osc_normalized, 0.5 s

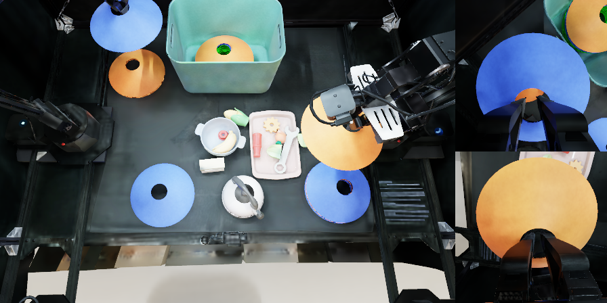R -86 -252 272, -2 11 -99, 98 22 0, 7. L 231 275 275, 10 -7 -99, -61 -79 -1, 13. Camera -318 18 814, 31 -1 -95, -1 -100 1

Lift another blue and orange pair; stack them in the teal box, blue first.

[0.136, 0.092, -0.002, 0.003, 0.006, -0.089, -0.41, 0.022, -0.377, 0.001, -0.002, -0.003, -0.169, -0.41]
